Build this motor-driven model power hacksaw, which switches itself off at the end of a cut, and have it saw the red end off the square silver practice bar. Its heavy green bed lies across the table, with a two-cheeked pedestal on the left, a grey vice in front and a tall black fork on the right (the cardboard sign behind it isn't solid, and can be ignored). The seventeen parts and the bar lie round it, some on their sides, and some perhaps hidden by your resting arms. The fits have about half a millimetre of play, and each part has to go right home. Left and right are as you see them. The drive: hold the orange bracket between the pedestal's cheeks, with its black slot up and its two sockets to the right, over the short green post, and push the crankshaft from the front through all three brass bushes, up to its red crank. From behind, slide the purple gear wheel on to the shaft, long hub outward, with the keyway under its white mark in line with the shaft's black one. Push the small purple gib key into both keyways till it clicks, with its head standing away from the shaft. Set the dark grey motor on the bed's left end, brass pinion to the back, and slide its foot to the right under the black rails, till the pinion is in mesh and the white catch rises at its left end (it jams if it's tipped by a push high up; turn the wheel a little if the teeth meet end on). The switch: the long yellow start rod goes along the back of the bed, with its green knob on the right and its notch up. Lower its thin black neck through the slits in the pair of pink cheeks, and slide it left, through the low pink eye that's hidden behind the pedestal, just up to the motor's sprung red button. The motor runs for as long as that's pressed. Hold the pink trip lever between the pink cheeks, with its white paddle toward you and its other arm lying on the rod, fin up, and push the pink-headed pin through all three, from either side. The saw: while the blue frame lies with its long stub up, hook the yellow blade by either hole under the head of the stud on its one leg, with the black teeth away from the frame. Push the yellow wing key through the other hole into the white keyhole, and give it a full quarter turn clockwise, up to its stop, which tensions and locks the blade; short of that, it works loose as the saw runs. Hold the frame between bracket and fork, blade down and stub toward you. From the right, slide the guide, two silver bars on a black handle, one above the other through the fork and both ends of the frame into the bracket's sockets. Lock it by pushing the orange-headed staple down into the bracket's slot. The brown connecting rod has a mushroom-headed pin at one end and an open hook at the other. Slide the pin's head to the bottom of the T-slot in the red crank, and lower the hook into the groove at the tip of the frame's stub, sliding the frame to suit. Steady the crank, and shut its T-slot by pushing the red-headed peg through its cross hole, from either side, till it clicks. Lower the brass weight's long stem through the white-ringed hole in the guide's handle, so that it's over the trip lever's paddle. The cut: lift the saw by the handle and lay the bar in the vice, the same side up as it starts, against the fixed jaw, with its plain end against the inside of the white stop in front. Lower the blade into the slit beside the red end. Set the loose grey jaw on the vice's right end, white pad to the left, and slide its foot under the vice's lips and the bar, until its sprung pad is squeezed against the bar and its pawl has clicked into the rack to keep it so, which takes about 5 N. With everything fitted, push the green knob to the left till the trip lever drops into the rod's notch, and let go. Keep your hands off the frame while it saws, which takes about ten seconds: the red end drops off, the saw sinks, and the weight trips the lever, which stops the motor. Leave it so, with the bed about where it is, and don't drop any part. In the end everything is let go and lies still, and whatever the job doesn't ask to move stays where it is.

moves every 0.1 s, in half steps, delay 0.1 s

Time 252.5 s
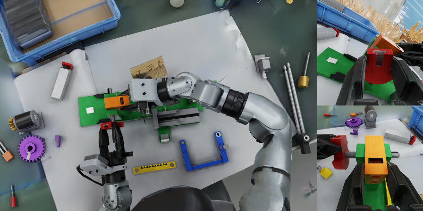C580 R471679283412545486486502599025e552649268 L465679272486500599585449512032e445671191

L499500512
L499500512
L499500512
L498500514
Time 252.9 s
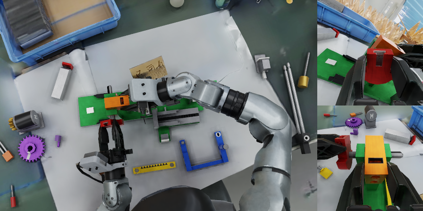C580 R471679283412545486485502599025e552649268 L465679273486500599585449512032e445672192

L498500514
L498500514
L498500514
L498500514
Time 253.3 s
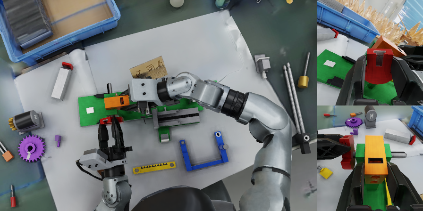C580 R471679283412545486486502599025e552649268 L465679274486500599585449512032e445672194

L499500512
L499500510
L500498506
L500500506
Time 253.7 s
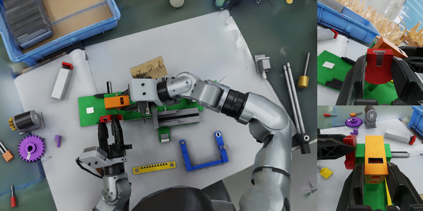C580 R471679283412545486485502599025e552649268 L465679275486500599585449512032e445672195

L501500504
L501498504
L499498504
L499500504
L501500504
L501500504
L499498504
L499498504
L501500504
L501500504
L499498504
L499500504
L501500504
L501498504
L501500504
L501500504
L499500504
L501500504
L501498504
L499498504
L501498504
L501500504
L499500502499500502514
L500500500500500500511
L500500500500500500508
